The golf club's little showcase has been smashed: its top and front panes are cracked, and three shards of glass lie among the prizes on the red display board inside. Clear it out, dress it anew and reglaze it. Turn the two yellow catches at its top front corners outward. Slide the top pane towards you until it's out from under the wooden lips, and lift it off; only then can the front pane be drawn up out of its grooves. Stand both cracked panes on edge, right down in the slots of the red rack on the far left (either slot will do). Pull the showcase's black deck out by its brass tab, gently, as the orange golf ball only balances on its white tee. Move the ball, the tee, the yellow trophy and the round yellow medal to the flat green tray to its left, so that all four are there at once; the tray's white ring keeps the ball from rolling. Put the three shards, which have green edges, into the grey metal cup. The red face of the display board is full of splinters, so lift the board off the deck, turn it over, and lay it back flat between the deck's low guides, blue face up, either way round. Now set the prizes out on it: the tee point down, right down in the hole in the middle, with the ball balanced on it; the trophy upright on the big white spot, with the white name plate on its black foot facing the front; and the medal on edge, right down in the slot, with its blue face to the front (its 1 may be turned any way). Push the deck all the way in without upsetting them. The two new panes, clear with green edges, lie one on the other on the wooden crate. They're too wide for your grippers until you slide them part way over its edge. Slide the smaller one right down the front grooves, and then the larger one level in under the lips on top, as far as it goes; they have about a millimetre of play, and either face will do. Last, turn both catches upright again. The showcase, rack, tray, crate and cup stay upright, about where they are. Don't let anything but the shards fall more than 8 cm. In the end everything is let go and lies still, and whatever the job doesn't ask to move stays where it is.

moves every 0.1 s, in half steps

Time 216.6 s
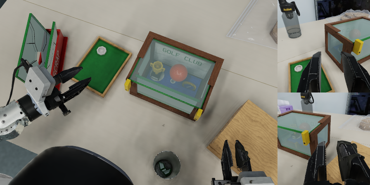C569 R547635278498510599600500502017e545621186 L474635314578511562563500422027e407604265

hold
hold
hold
hold
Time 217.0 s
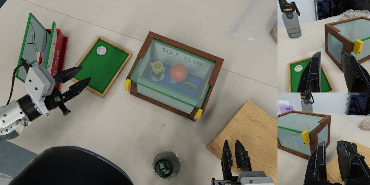C569 R547635278498510599600500502017e545621186 L474635314578510562563500422027e407604265

hold
hold
hold
hold
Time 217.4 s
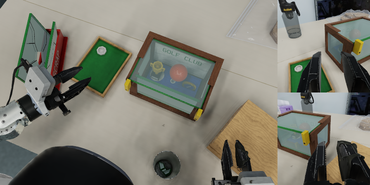C569 R547635278498510599600500502017e545621186 L474635314578510562563500422027e407604265

done
